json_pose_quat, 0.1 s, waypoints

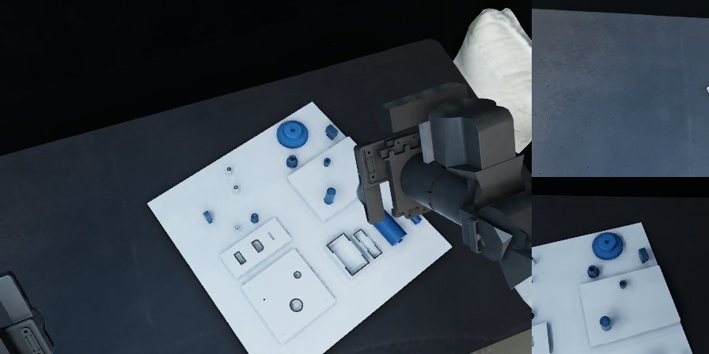R 337 -250 203, 72 1 -70, 0 -100 -1, 74. L 330 250 207, 72 0 -69, 1 -100 2, 74. Camera 148 7 755, 42 -18 -89, -37 -93 1
{"right": {"position": [0.337, -0.250, 0.203], "rotation": [0.005, -0.921, 0.003, -0.389], "gripper": 0.074}, "left": {"position": [0.330, 0.250, 0.207], "rotation": [0.005, 0.919, 0.008, 0.394], "gripper": 0.074}}

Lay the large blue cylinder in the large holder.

{"right": {"position": [0.334, -0.254, 0.198], "gripper": 0.054}}
